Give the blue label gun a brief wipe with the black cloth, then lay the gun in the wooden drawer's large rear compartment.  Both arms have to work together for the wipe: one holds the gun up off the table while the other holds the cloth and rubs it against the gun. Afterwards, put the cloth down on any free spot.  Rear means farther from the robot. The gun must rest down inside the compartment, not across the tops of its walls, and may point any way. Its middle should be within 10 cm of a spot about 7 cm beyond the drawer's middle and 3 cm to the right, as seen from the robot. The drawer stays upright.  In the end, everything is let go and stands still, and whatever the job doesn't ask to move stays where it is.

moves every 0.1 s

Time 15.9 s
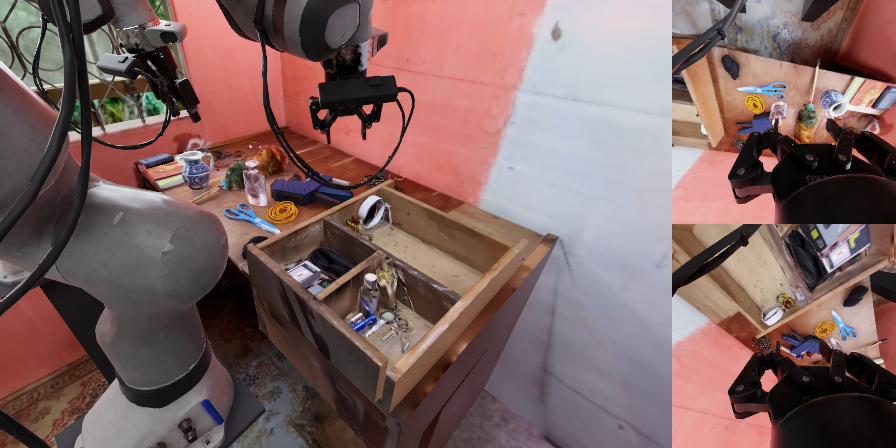C536 R505569420503593535401509486070e443476299 L408571455515597520418501558083e295489383

R499513524497489500494 L519512481497498501500
R498511525497485499494 L518512480497498502500
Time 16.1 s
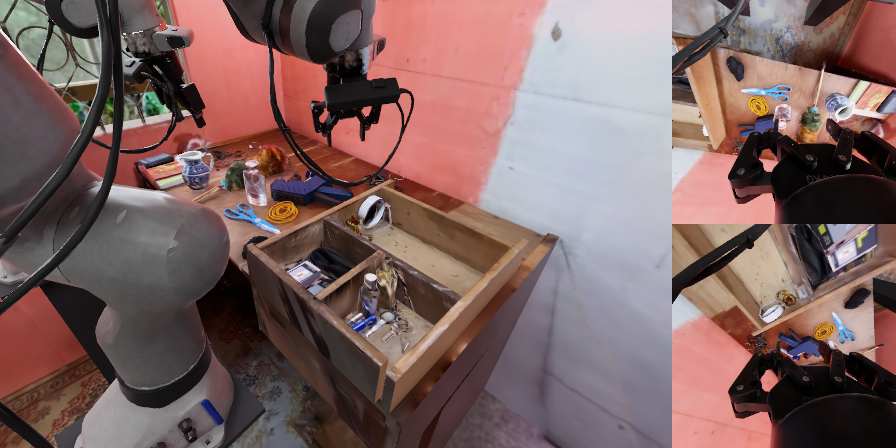C536 R505571424501594534403509477067e446475305 L411573451514597518418501557083e298486385

R498510523498488500495 L516512481497499502500
R500513525498489500500 L518511482497498502500
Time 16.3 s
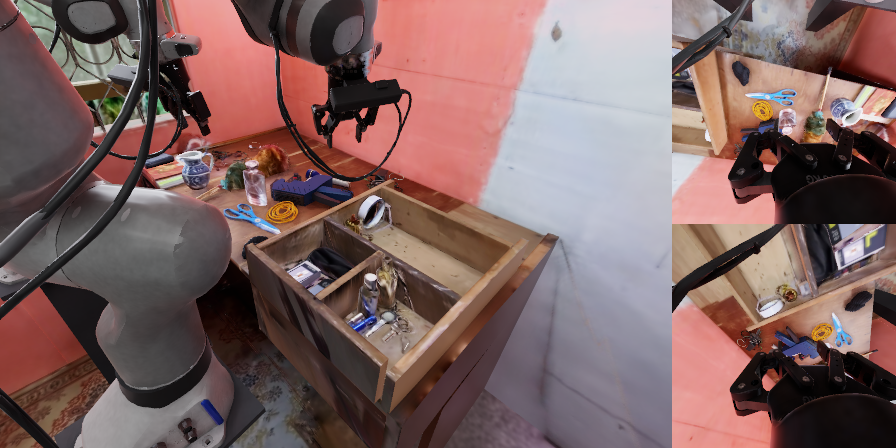C536 R504574429498595532405509469064e448474311 L415576447512598516417501556083e301484387

R498513525498486500500 L519512481497498501500
R497511523498489500500 L517512481498498502500
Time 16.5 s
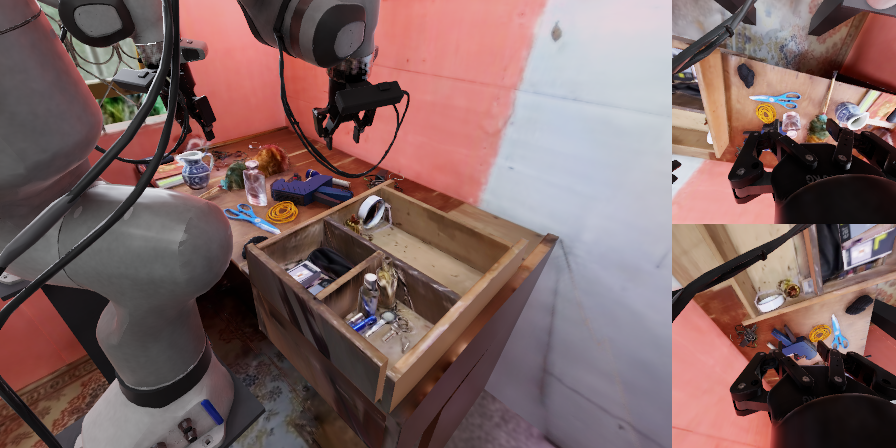C536 R504576432496595531408509461064e449474316 L417577444511598514417501555083e303483389

R499512525497489500493 L518513481497498502495
R498512525497486499493 L519513480496498502495
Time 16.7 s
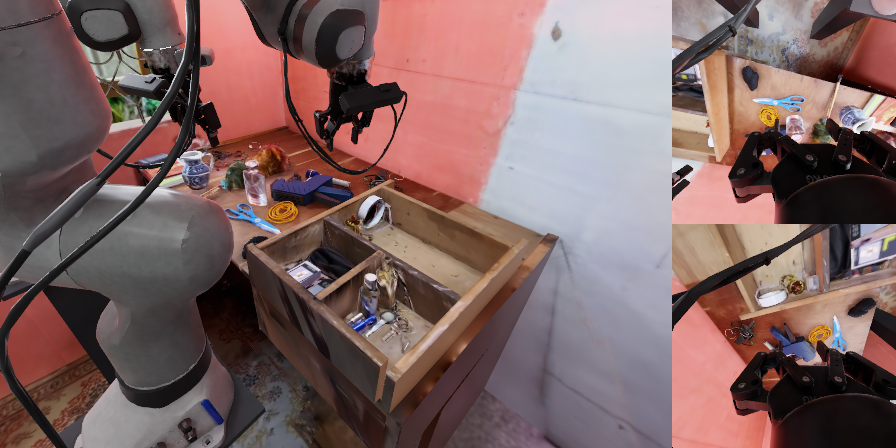C536 R503579438494596528413508451060e451475324 L422581439509599512416501554080e308481391

R499510523498488500495 L517512481497499502500
R499513525498489500500 L518512481498498502500
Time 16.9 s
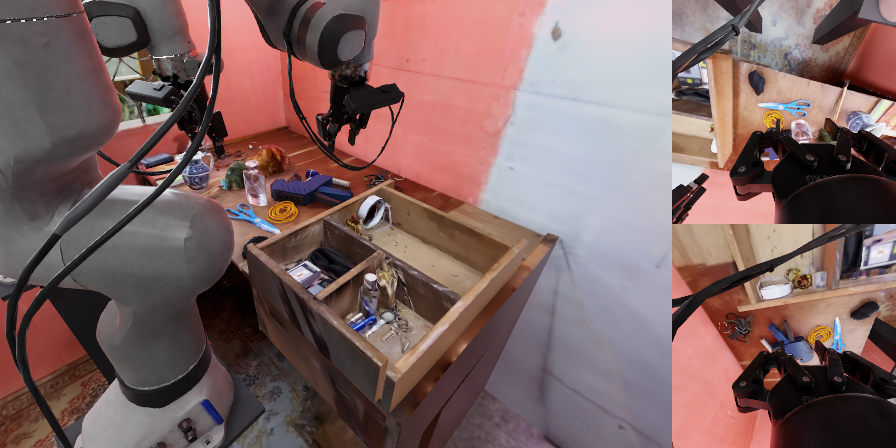C536 R503582443492596525418508444057e451476331 L425583435507599510415501553078e313479394

R497512524497486500500 L518512481497497502500
R498510522497489500500 L517512481497498502500
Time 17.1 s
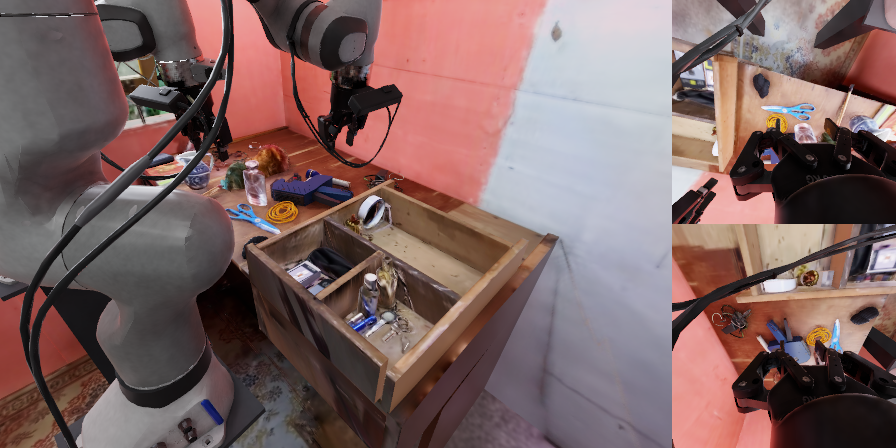C536 R502584448490597522423507436057e452477337 L429586430505600508414500552078e317478395

R498512526497489499494 L518514483497499502500
R498513526498485499494 L518514482498498502500
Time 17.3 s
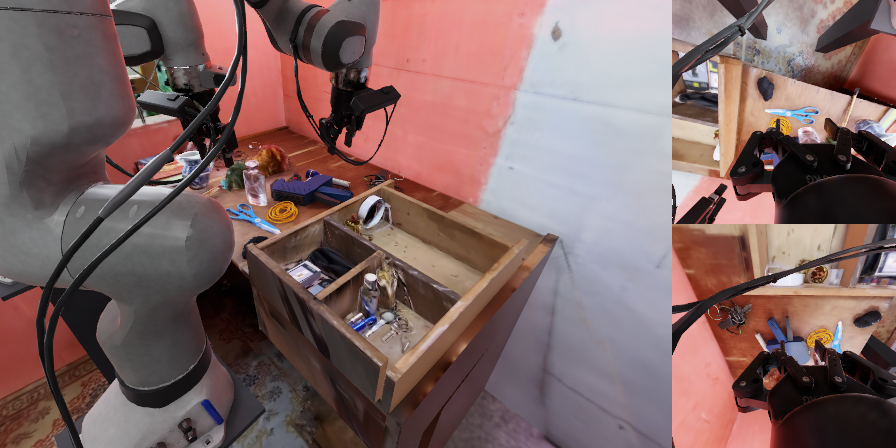C536 R502587452489597520430507429054e452480344 L432588427504600506414500551078e321476398

R498510523498488500495 L517513482
R499513524497489500500 L517516485498499501500
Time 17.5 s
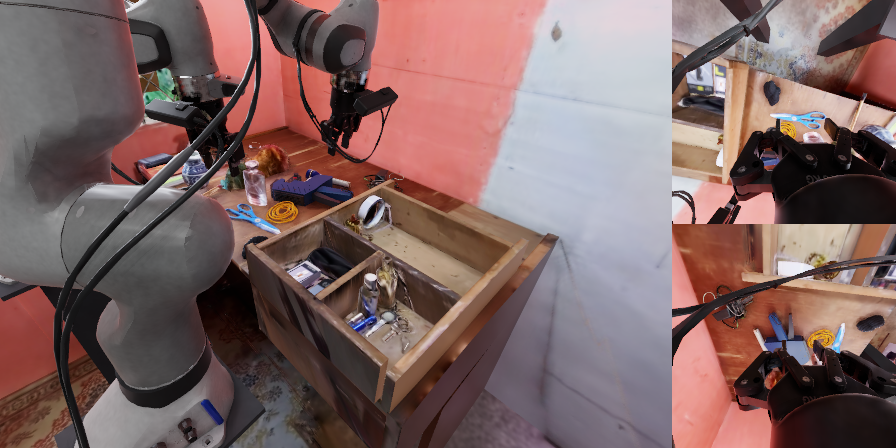C536 R501589457488598517434506425051e452482349 L435591423503600505414500550078e325476400

R498513525497486500500 L516519486497498501500
R497510523498489500500 L515518485498499501500
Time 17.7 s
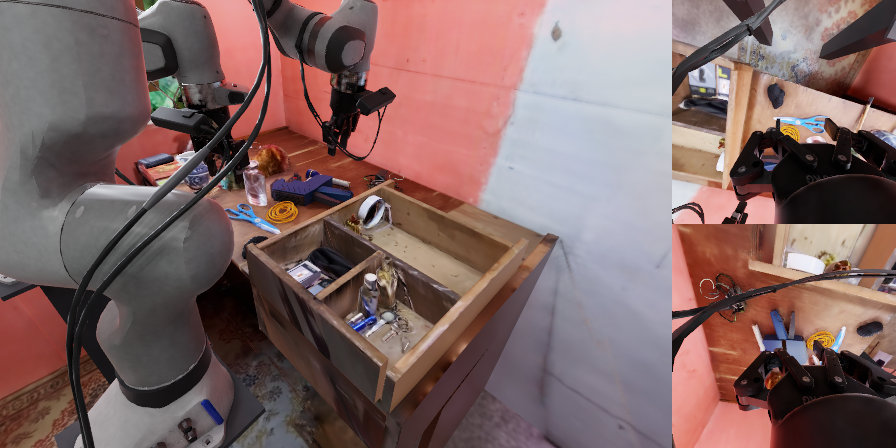C536 R501592462487598514444504417051e453485355 L438595420502600502413501549078e331475404

R498517524498490500494 L515518489499499501500
R497519522498487499494 L513519491499499501500
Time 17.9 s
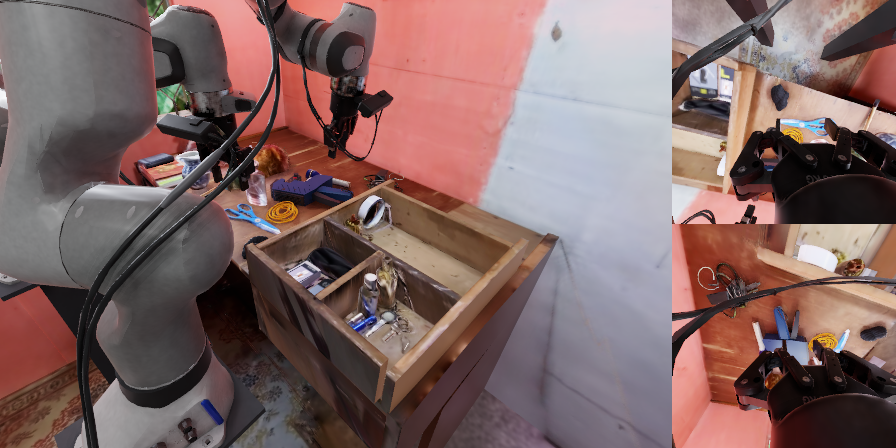C536 R500595465487598512448504415050e454488359 L440597419502600502413500549078e334475406

R497519524497488500495 L513522487
R498526522497491500500 L513523490499499501500
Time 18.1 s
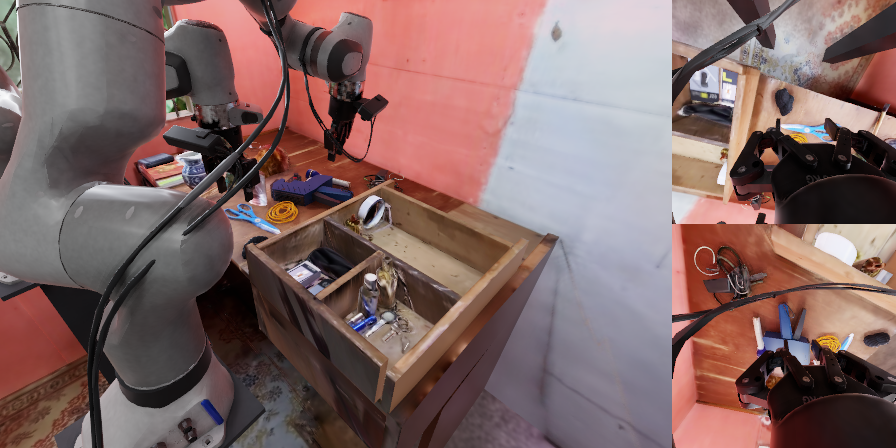C536 R499601471486599508458501409045e455493367 L443603415500600501413500549078e341475411

R498527517498492500500 L512521494
R497528515499492500500 L511522493
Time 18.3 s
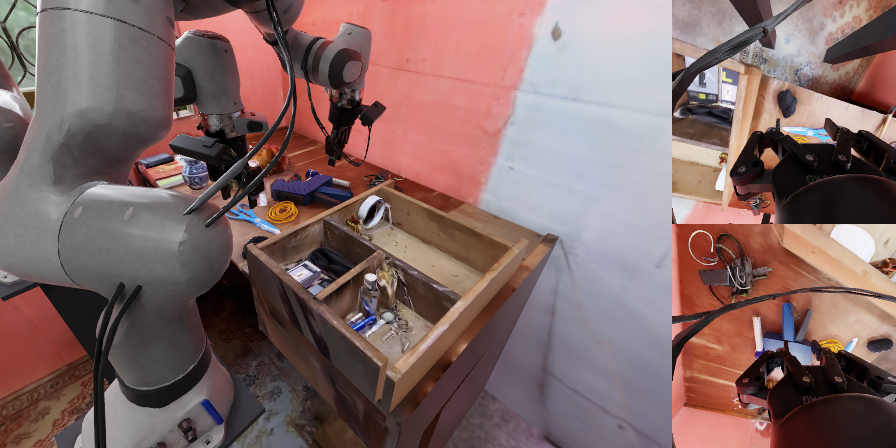C536 R499606474486599506463500407045e456497371 L445608414500600501412500548078e346476415

R498520512500495500500 L508516495
R499516507 L506512497
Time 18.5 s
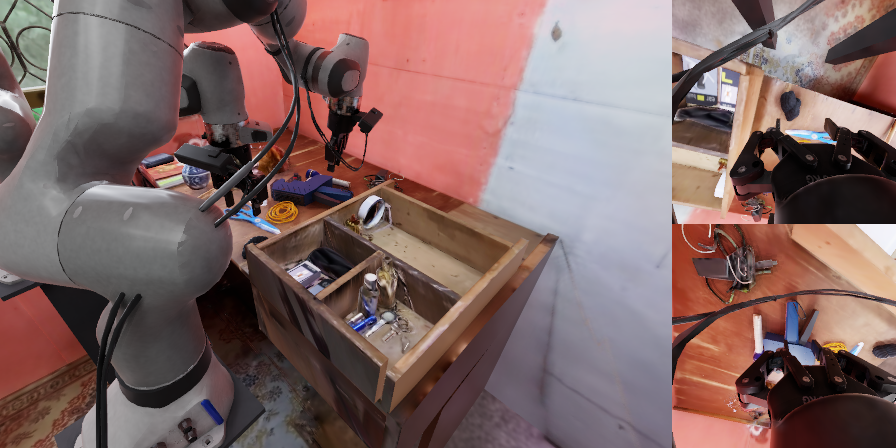C536 R498611476486599505466500406045e457500374 L446611413500600500412500548078e350477418

R499514503500499500500 L505510498
R498517502 L505513497
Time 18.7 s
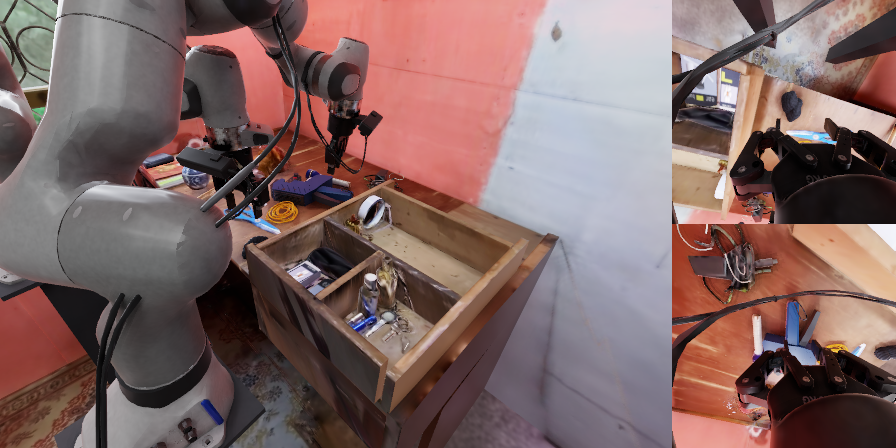C536 R498614476486599505466500406045e457501375 L447613412500600501412499548078e352478420

R498516503 L504512498
R499510503 L504508499499499500500
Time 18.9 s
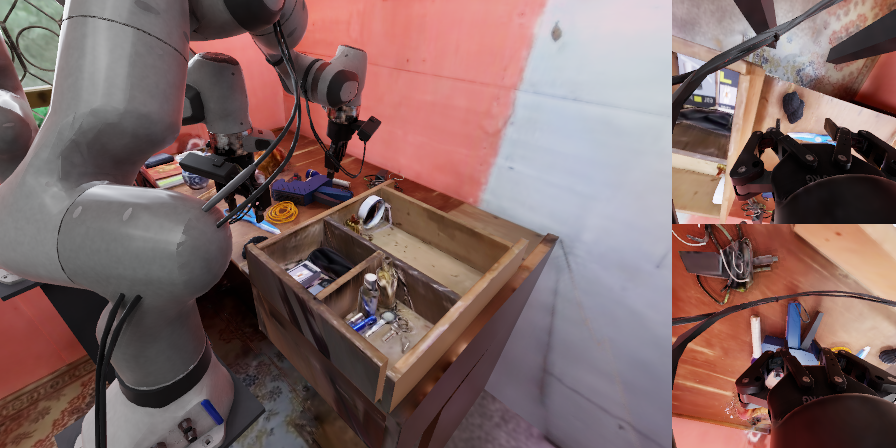C536 R498617477486599504467500406045e457503376 L448615412500600500412500548078e354479422

R499506503 L503506498
R500507502500499500500 L503506499
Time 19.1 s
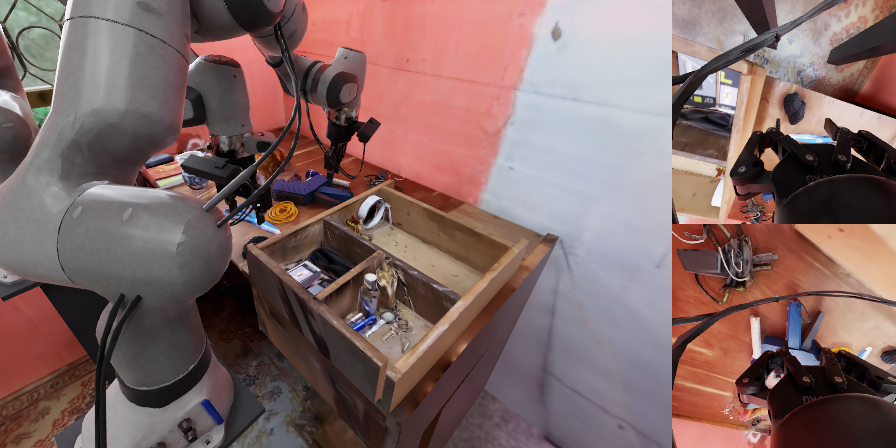C536 R497618477486599504467500406045e457503376 L448616411500600500412500547078e355479423

R500508502 L503506500
R499508502 L503505499
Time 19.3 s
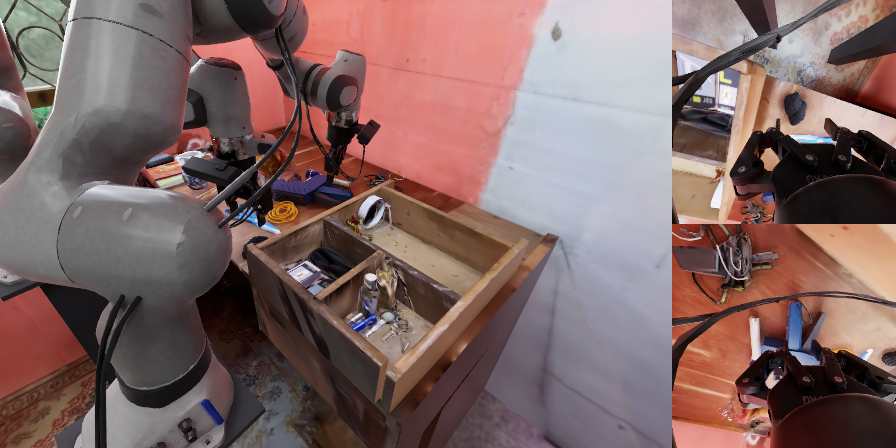C536 R497620477486599504467499405045e457504377 L449617411500600500412500547078e356480423

R499507503 L503506499
R499504502 L502504499
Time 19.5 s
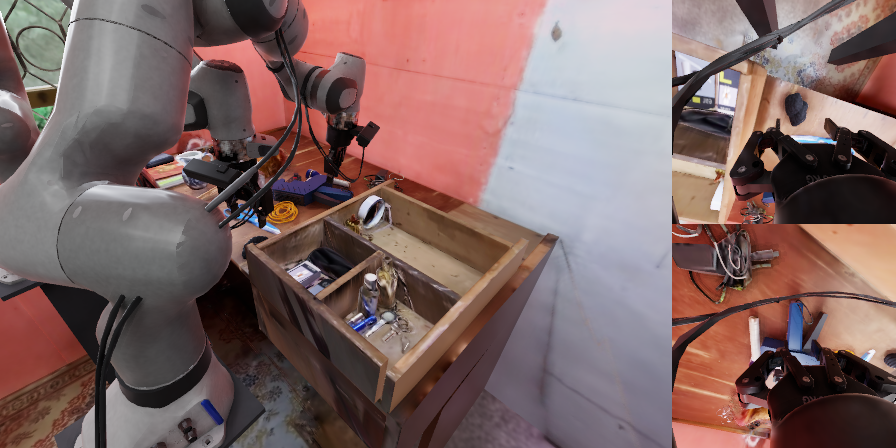C536 R497621477487599504467499405045e457505378 L449618411500600500412500547078e357480424

R500501502 L501502500
hold
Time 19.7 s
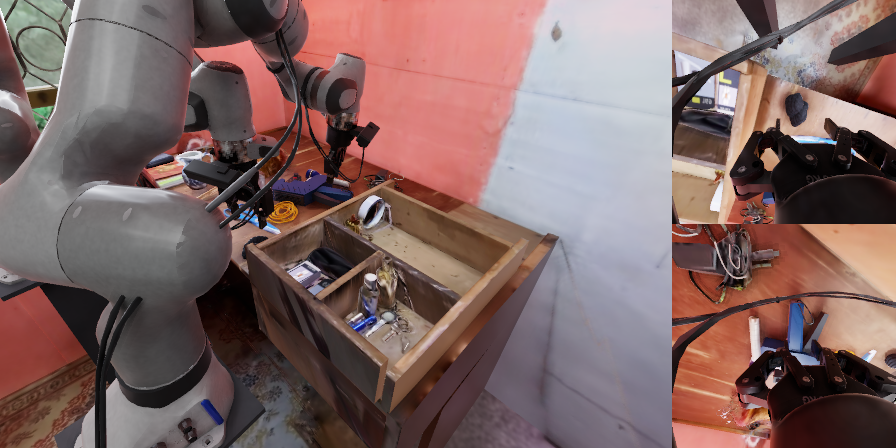C536 R497621477487599504467499405045e457505378 L449619411500600500412500547078e358480424

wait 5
R501509500500498500500 L501510500500498500500
R502519500 L502521499500495500500
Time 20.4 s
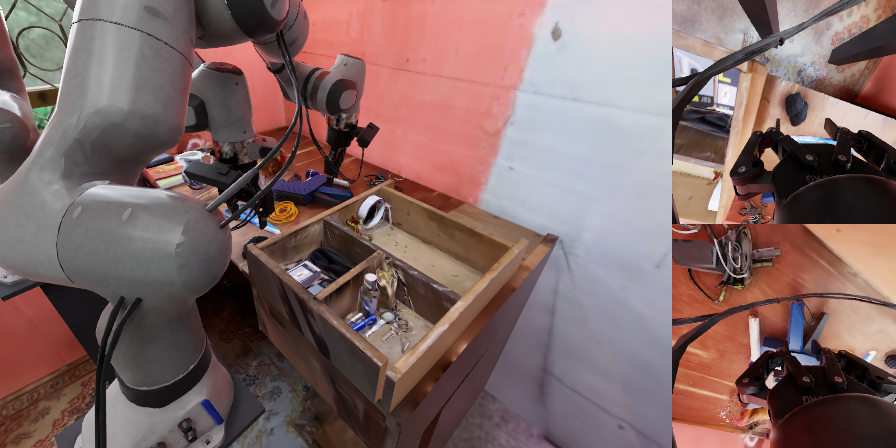C536 R497621477486599504468500405045e458505378 L449619411500600500411500546078e358480424

R503524501 L502530498500496500500
R502521502 L503527499
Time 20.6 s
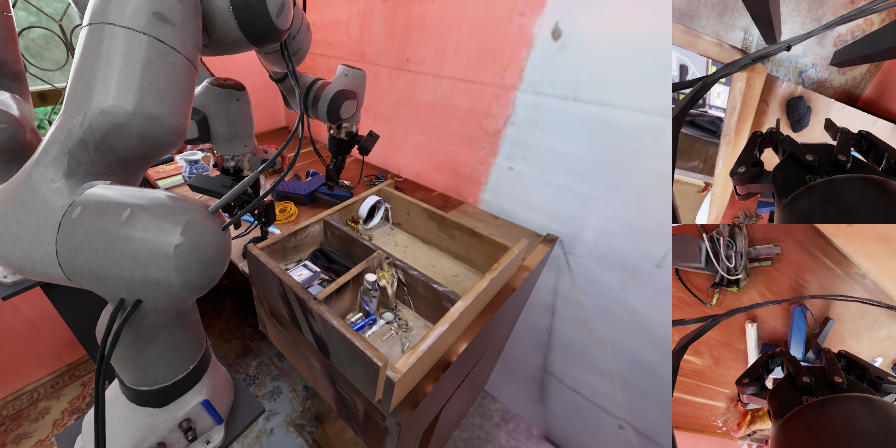C536 R498628477486599504469499405045e459508380 L449627411500600500410500543078e364483428

R500509502 L502514501
R500508501 L501510500
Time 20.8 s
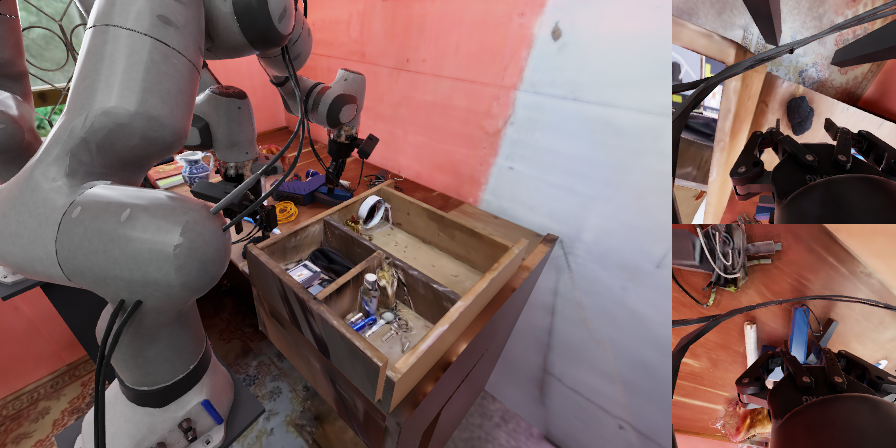C536 R498630478486599504469499405045e459509381 L450629411500600500410500543078e366485429

R500510500 L501511500
R500513500 L501515499
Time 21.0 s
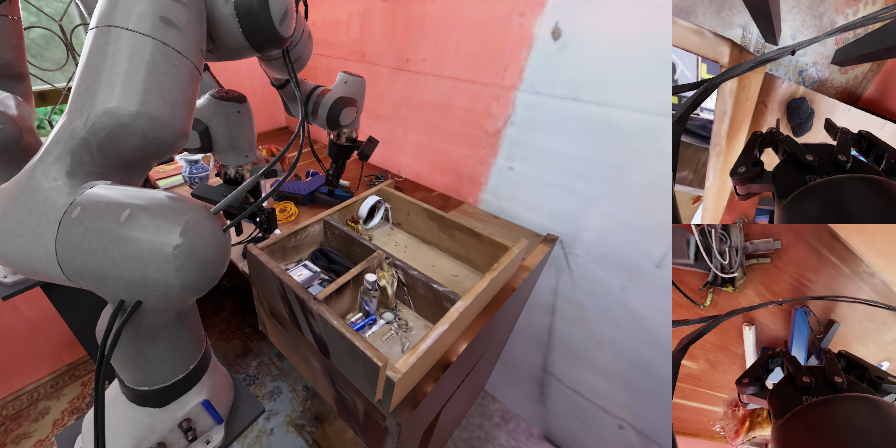C536 R498632477486599504469499405045e459510381 L449632411500600500410500543078e367486430

R500508501 L501510500
R500504501 L501506500
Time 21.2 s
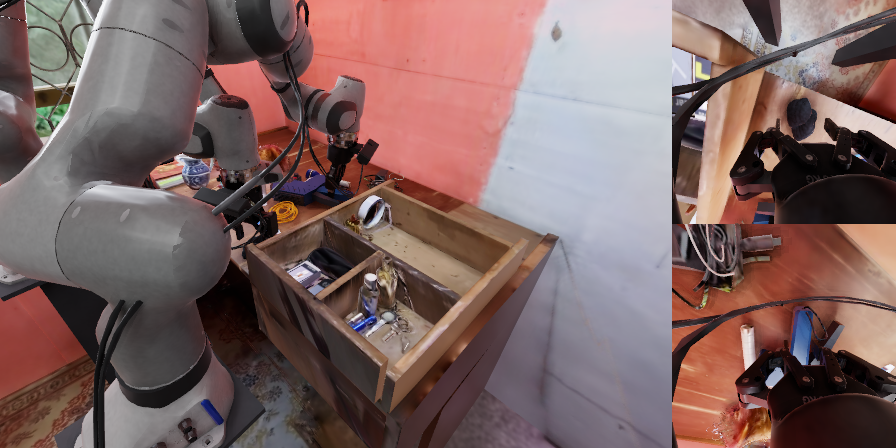C536 R498634478486599504469500405045e460511382 L450634411500600500410500543078e369487431

R500504501 L501505500
R500507500 L500508499
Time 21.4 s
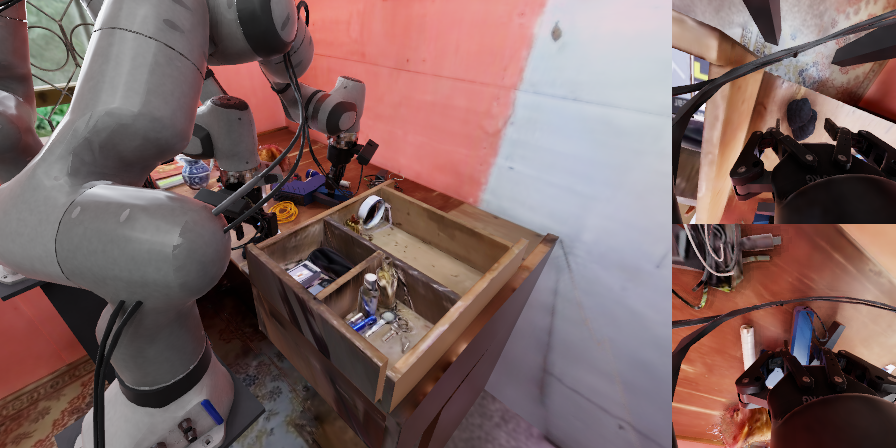C536 R498635478486599504469499405045e460511382 L449634411500600500410500543078e370487431

R501508500 L501509499
R500507501 L501508500
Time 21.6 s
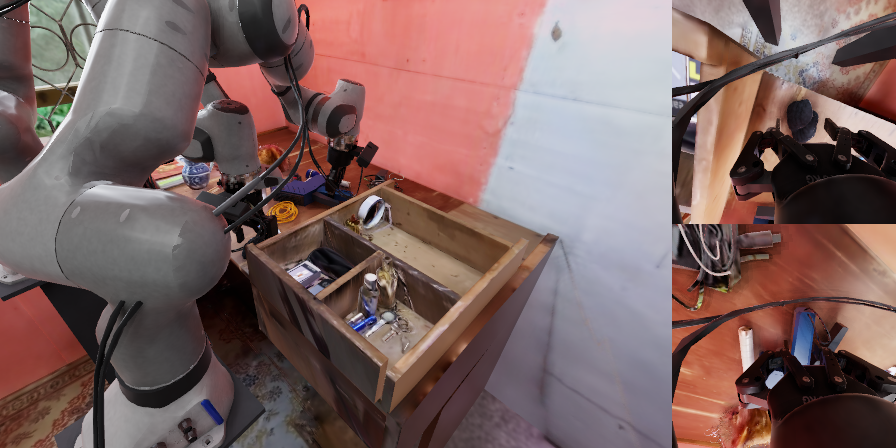C536 R498636477486599504469499405045e460512382 L449636411500600500410500543078e371488431

R500505501 L501506500
R500502501500499500460 L501503500500500500460
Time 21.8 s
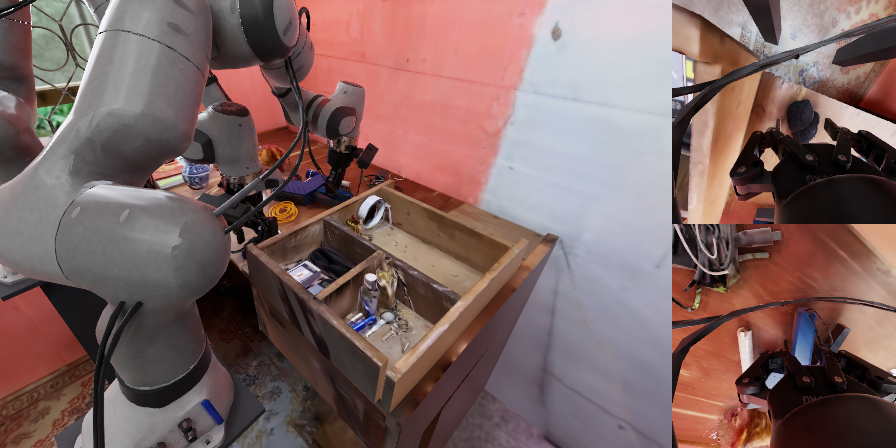C536 R498637478486599504469499405044e460513383 L449637411500600500410500543076e372488431

R501500500500499500460 L501501499500500500460
R501500500500500500460 L501500500500500500460
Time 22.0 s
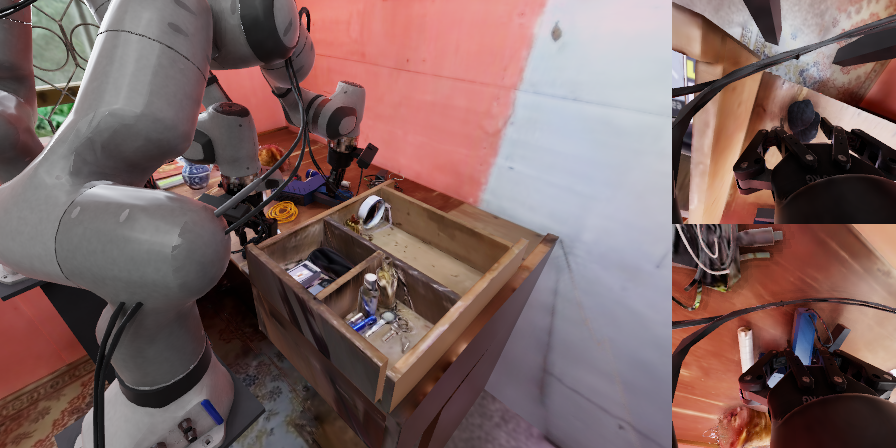C536 R498637478486599504470499405034e460513383 L450637411500600500410500543061e372489431

R500500500500500500466 L500501500500500500460
R500500500500500500466 L500501500500499500460
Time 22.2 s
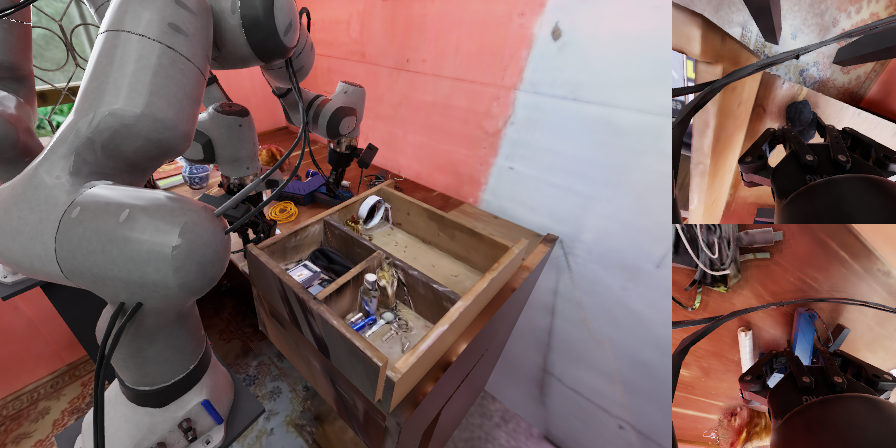C536 R498637478486599504470499405035e460513383 L450637411500600500410500543046e372489431

R500500500500500500466 L500501500500500500460
L500501500500500500460
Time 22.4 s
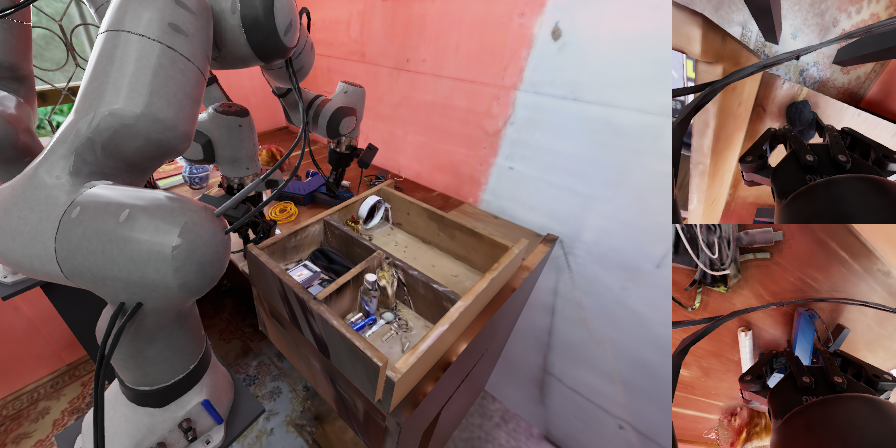C536 R498637478486599504470499405035e460513383 L450637411500600500410500543045e372489431

L500501500500500500460
L500501500499500500460
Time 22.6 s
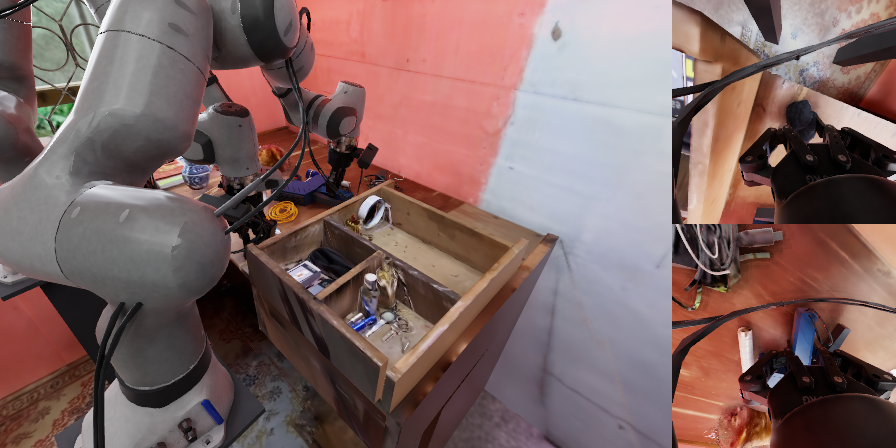C536 R498637478486599504470499405035e460513383 L450637411500600500410500543045e372489431

hold
hold
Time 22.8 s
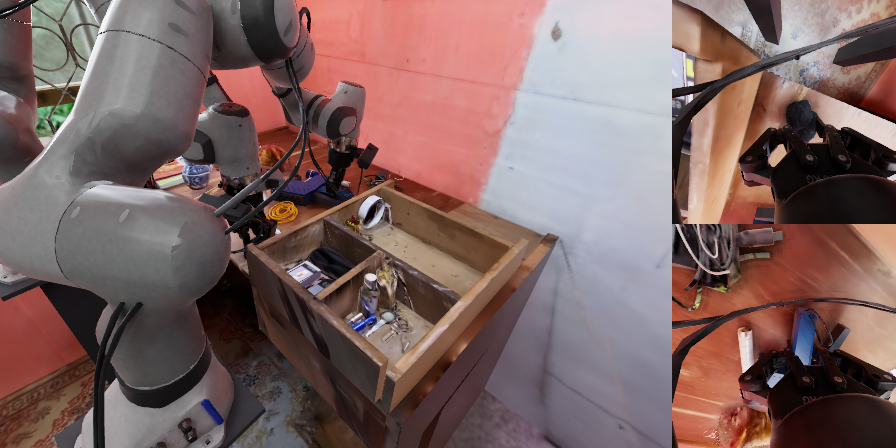C536 R498637478486599504470499405035e460513383 L450637411500600500410500543045e372489431

hold
hold
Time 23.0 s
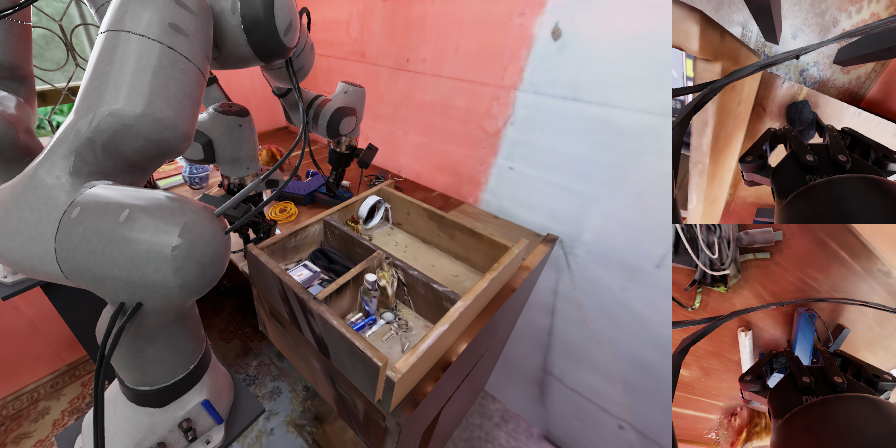C536 R498637478486599504470499405035e460513383 L450637411500600500410500543045e372489431

hold
hold
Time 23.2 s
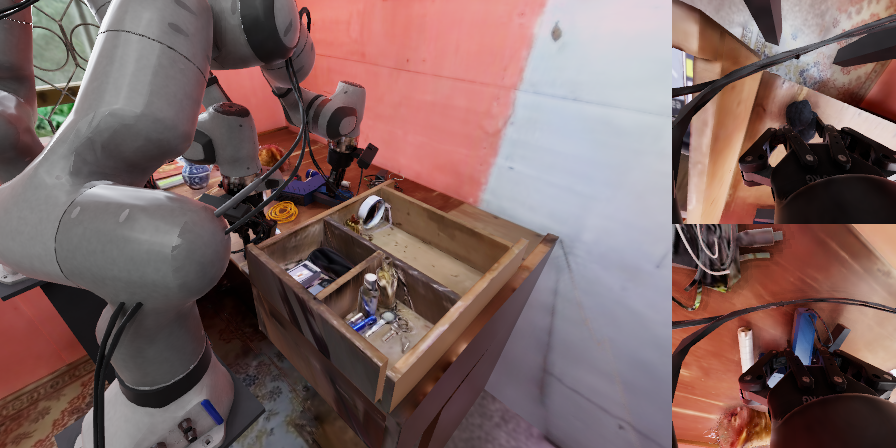C536 R498637478486599504470499405035e460513383 L450637411500600500410500543045e372489432

hold
hold
R500494500 L497488503
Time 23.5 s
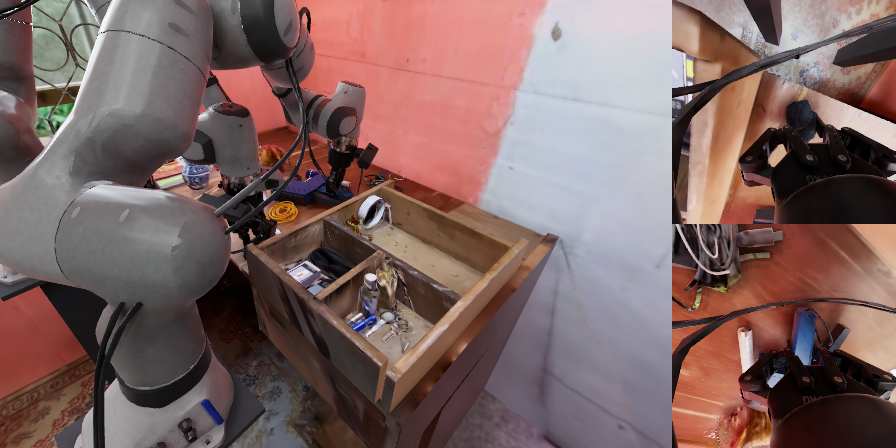C536 R498637478486599504470499405035e460513383 L450637411500600499410500543045e371488431

R500489499 L494476506
R500482499 L491465511
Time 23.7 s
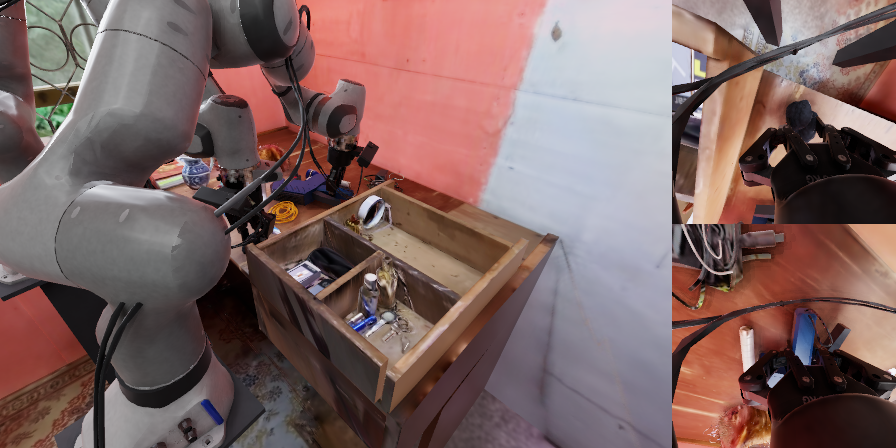C536 R498635478486599504470500405035e460512382 L449632412500600499410501543045e367486430

R500479498 L490463510
R501480497 L490465508
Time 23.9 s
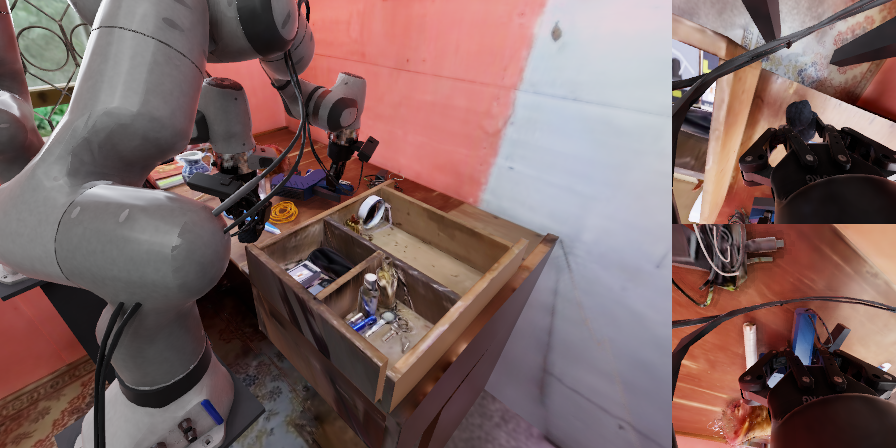C536 R498631478486599504470500405035e460510381 L447624414500600499410500543045e360482427

R501489497 L494479506
R500489498 L493478506
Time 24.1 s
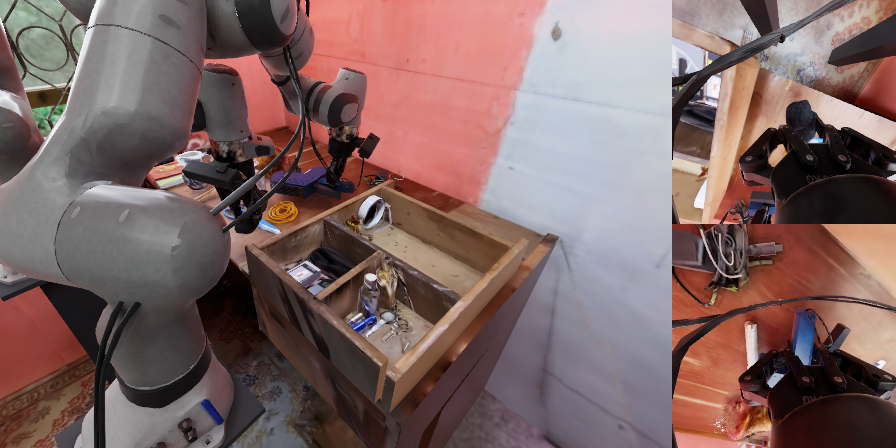C536 R498629477486599504470499405035e460509380 L446620415500600500410500543045e355479423

R500486499 L493474506
R500479499 L491462511
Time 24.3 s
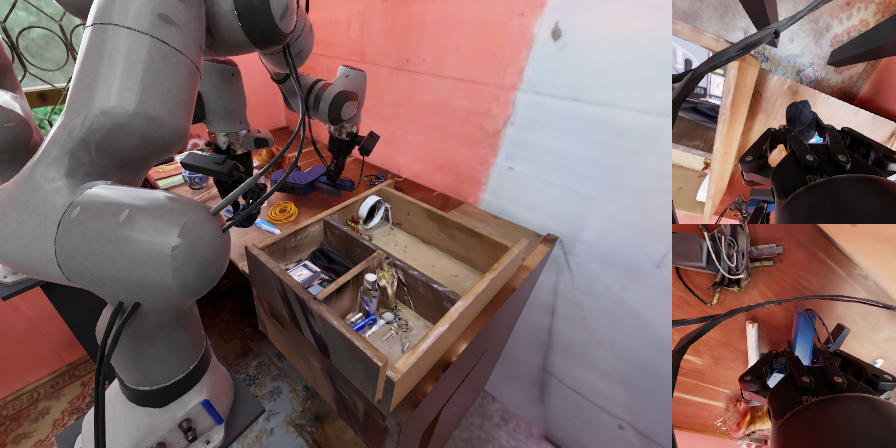C536 R498627478486599504470500405035e460508379 L445614417500600499410501543045e351478420

R500485498 L493474506
R501488497 L494480506
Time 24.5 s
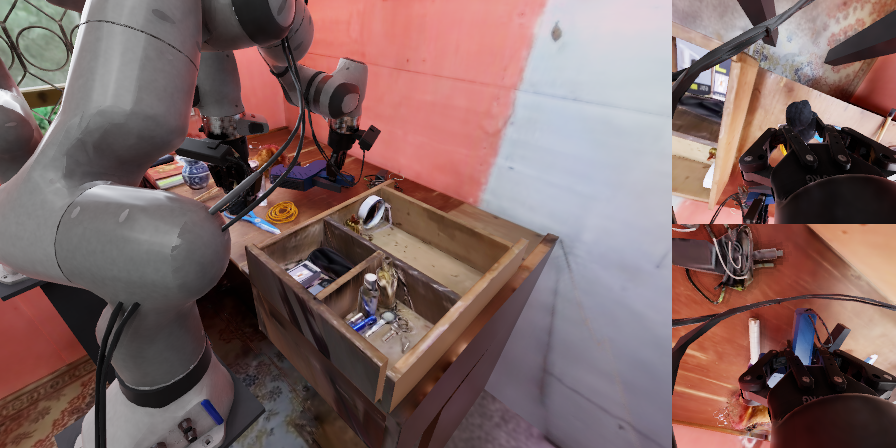C536 R498624477486599504470499405035e460506378 L443609418500600500410500543045e345476415

R501488498 L495478511
R501480499 L493464516500501500490
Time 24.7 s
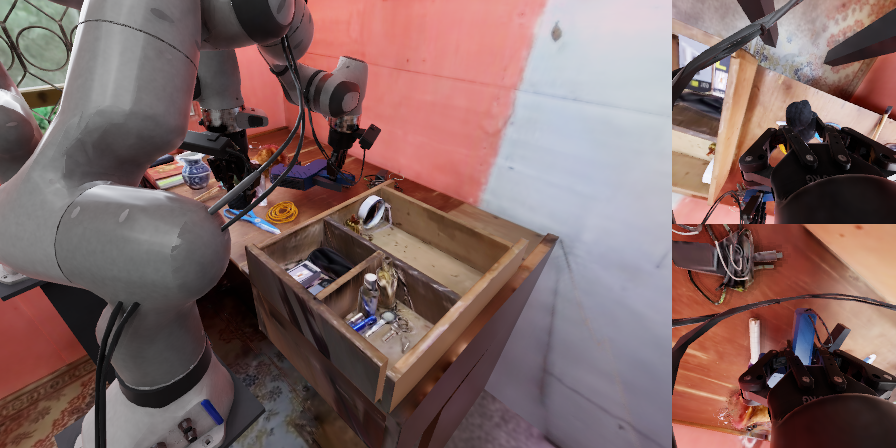C536 R498621477486599504470500405035e459505378 L443604421500600499410501543045e342475412

R500478497 L492463517501502501490
R501480496500501500490 L493469519500502501490
